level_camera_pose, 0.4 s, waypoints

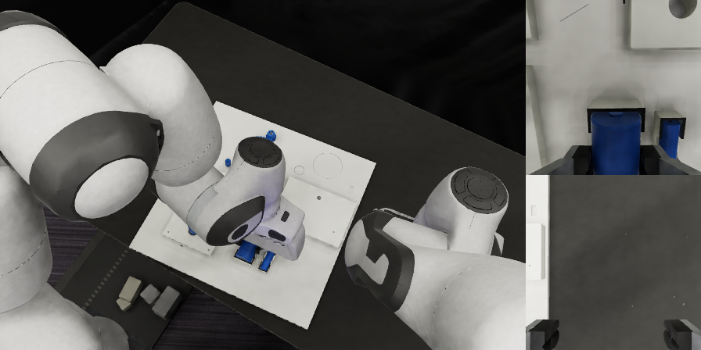R 262 878 280, 0 100 0, 91 0 -42, 76. L -26 999 351, -8 98 -18, 91 -1 -42, 32. Camera 1035, 0 89 45, 100 0 0
R566720320500600500591500458076 L494750338492598482591499458032

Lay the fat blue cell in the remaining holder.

R566720320500600500591500459078 L494750338492598483591500458029
